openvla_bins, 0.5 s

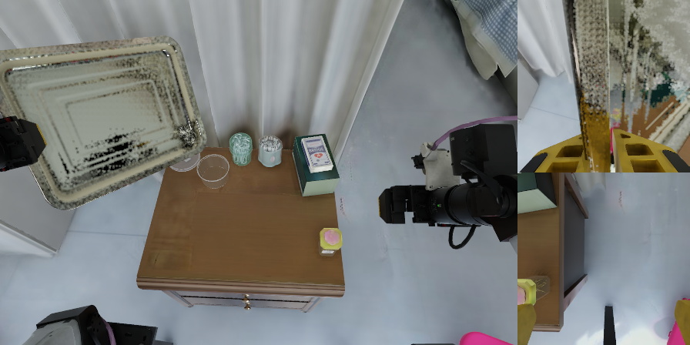R 294 65 552, -1 14 99, 100 0 1, 94. L -370 -56 471, -9 -31 95, 97 -24 2, 9. Camera 697, 0 -53 -85

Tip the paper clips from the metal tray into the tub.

128 128 128 128 128 128 254 129 116 160 125 122 155 0
